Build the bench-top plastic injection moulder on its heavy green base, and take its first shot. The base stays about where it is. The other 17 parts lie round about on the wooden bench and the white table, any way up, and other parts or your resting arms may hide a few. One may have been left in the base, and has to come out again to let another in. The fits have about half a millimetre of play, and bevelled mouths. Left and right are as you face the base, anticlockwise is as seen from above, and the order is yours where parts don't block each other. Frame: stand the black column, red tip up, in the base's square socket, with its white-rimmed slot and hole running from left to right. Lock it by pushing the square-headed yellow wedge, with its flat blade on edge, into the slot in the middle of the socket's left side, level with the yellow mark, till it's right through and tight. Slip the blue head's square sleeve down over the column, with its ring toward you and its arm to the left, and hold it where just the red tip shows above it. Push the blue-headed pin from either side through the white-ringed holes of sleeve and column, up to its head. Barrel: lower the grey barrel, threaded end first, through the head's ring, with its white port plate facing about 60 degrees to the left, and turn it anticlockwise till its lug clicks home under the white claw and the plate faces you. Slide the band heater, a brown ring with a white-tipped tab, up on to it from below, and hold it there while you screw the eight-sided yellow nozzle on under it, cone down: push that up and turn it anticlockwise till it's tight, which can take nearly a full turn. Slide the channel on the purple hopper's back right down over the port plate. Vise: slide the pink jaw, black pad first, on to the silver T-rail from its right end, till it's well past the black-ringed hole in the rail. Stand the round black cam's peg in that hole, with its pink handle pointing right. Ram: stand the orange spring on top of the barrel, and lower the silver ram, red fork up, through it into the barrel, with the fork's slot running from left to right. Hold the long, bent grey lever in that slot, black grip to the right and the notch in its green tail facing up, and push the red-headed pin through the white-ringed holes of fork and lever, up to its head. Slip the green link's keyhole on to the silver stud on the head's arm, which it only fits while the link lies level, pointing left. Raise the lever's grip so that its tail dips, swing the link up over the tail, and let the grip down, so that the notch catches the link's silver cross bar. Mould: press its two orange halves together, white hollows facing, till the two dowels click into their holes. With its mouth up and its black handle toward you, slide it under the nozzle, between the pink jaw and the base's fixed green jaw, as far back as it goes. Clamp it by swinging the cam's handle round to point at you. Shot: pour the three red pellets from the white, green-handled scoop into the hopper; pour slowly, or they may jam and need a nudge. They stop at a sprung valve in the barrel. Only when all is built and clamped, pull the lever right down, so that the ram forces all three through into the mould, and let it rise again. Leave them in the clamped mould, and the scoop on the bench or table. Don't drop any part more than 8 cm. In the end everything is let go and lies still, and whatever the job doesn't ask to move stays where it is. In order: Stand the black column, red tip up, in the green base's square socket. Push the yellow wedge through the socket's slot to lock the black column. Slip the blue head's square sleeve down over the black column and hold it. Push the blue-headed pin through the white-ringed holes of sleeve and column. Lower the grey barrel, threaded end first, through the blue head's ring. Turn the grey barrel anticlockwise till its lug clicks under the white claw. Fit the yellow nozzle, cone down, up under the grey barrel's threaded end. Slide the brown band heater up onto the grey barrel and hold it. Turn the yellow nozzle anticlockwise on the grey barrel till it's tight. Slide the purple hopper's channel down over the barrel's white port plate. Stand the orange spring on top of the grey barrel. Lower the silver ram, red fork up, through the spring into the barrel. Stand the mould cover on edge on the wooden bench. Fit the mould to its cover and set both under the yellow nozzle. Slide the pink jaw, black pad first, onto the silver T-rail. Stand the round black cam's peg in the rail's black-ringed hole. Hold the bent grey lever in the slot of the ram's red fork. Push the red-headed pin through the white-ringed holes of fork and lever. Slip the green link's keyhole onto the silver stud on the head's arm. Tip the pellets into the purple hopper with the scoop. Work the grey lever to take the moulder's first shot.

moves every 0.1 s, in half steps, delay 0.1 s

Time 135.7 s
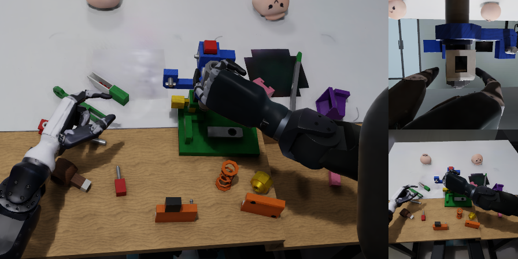C557 R530657380485523596401501485051e621654326 L482675368596502526474484595033e438677269

R503486480500500500512
R506472458500500500512
R511468442494500502508
R521474443488502503500e522472505
R526494455478506507500e524478501
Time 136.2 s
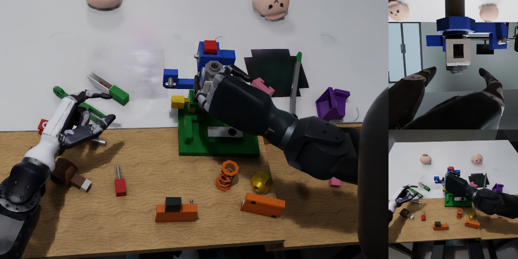C557 R531653372486528595401499486060e622653326 L482675368596502526474484595033e438677269

R531506472471508511500
R533518482467510510500
R533528486463512510500
R533538488461514510500
R533540490463514510500
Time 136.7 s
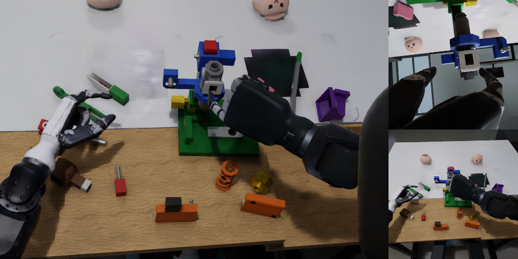C557 R537657365490552585401488495060e627652325 L482675368596502526474484595033e438677269

R535544490464514508500
R534546492464514506500
R534548494464514506500
R534550494462516508500
R536552492462518508500
